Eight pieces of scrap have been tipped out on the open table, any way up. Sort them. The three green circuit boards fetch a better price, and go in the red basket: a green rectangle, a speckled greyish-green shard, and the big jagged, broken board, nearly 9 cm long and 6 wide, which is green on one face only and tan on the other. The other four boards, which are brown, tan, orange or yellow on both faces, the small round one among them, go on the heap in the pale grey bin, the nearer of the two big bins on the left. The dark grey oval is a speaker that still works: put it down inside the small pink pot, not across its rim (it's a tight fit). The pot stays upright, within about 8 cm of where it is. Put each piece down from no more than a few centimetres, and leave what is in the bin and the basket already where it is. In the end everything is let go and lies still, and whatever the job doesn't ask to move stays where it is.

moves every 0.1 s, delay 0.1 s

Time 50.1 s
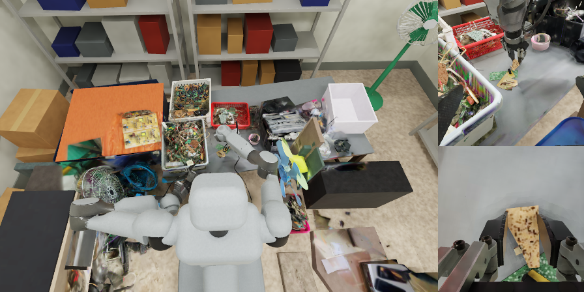C560 R527852459522594525536516408031e560755369 L480796390550535579585500447099e363732306

R494468511498499500490
R490463520498500501490
R488466522497500501490
R495480514
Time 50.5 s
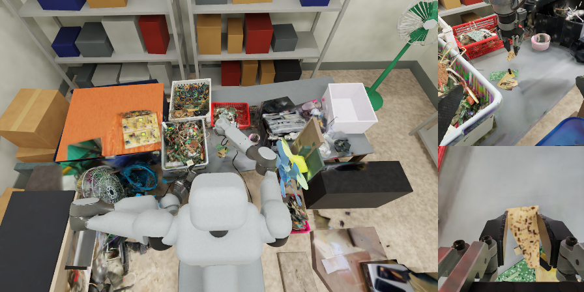C560 R524840464521596521538512408031e557750371 L480796390550535579585500447099e363732306

R501492507
R502500501
hold
R497499500
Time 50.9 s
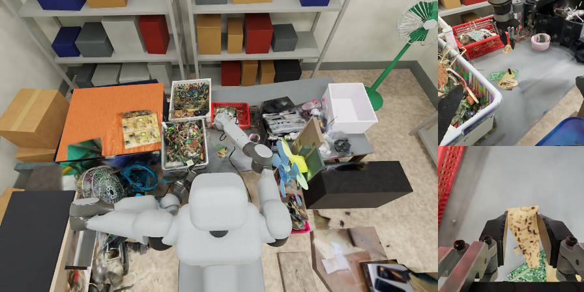C560 R525838466521595521536512408031e553747373 L480796390550535579585500447099e363732306

R498499500
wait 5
R484489495498495503490
R470478490496491505490
R454470484495489508490
